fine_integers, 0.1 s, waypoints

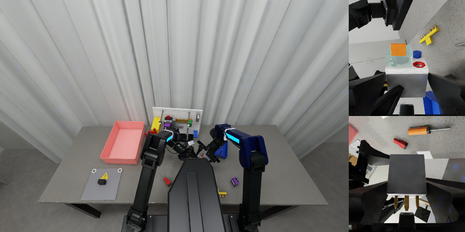R 307 -66 195, -37 68 -63, -58 -70 -42, 54. L 306 -36 189, -48 -78 -41, 26 33 -91, 72. Camera -105 74 996, 70 1 -72, -1 -100 -1
30675,-6584,19482,-23020,5965,7759,5395,30593,-3561,18904,-7184,-23256,15211,7229

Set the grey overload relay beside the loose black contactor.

30660,-6580,19550,-23031,5961,7668,1350,31616,434,19904,-7071,-23288,15139,7339
